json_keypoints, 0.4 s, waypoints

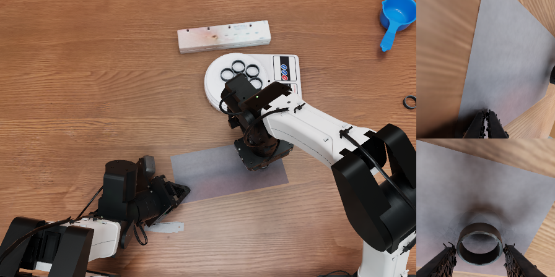R 276 -66 25, -8 -6 -99, 43 -90 2, 31. L 213 107 13, 37 -68 -64, 31 -56 77, 0. Camera 21 46 901, 33 1 -94, -2 -100 -1
{"right": {"points": [285.5, -58.1, 144.3, 265.2, -42.7, 24.3, 286.9, -88.5, 25.5]}, "left": {"points": [169.0, 187.9, 89.0, 216.3, 101.0, 20.5, 210.2, 112.1, 5.0]}}

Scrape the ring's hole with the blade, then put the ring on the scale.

{"right": {"points": [293.4, -65.6, 189.0, 287.4, -40.0, 71.5, 293.8, -58.7, 68.8]}, "left": {"points": [167.4, 187.6, 137.2, 208.1, 96.6, 68.2, 202.5, 120.1, 42.8]}}
